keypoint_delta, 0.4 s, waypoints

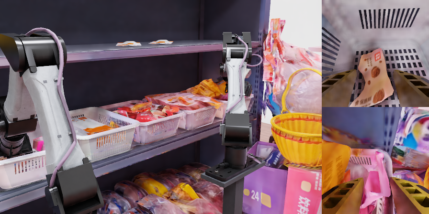R 381 298 1451, 50 54 68, 78 6 -63, 44. L -466 376 898, -45 61 65, 82 -1 58, 63. Camera 412, 0 25 97, 100 0 0

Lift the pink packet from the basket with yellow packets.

R502508503500506494493506501 L500500500504500502496500497
